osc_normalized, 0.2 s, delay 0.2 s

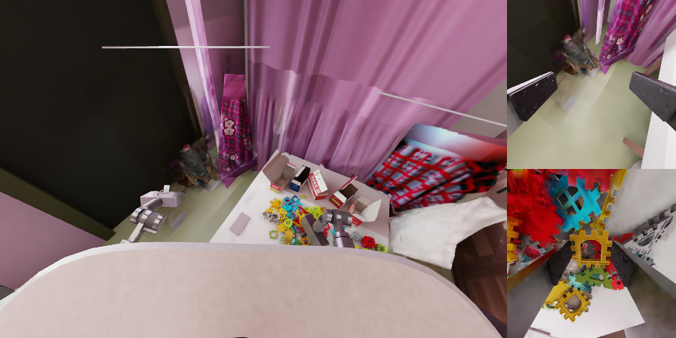R 357 -313 30, -5 3 -100, -94 -33 3, 50. L 554 424 211, 75 0 -66, 0 -100 0, 94. Base. Camera 59 -3 1037, 63 0 -78, 2 -100 2

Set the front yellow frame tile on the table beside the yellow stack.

[0.000, -0.006, 0.027, 0.000, 0.000, 0.000, 0.05, 0.000, 0.000, 0.000, 0.000, 0.000, 0.000, -1.00, 0.000, 0.000, 0.000]
